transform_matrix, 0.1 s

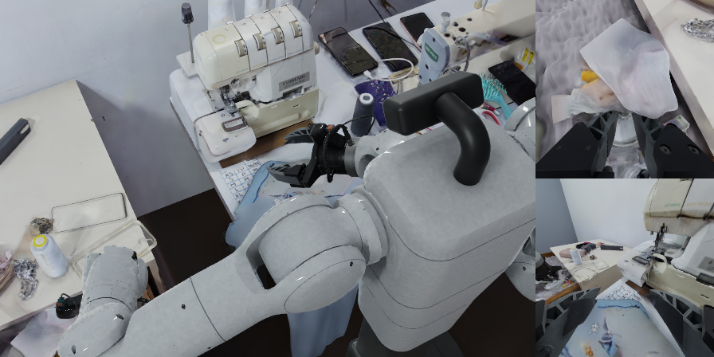R 361 54 121, 69 61 -40, 66 -75 0, 78. L 271 529 -103, 12 36 -93, 95 -32 0, 19. Camera -357 428 1178, 52 -25 -81, -43 -90 0
right matrix: 0.305 0.660 0.686 0.361 0.263 -0.751 0.606 0.054 0.915 -0.004 -0.402 0.121; gripper: 0.078
left matrix: 0.295 0.948 0.122 0.271 0.878 -0.319 0.357 0.529 0.378 0.002 -0.926 -0.103; gripper: 0.019

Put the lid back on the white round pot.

right matrix: 0.304 0.661 0.686 0.361 0.263 -0.750 0.607 0.054 0.916 -0.004 -0.402 0.121; gripper: 0.079
left matrix: 0.295 0.948 0.122 0.271 0.878 -0.319 0.357 0.527 0.377 0.002 -0.926 -0.104; gripper: 0.038
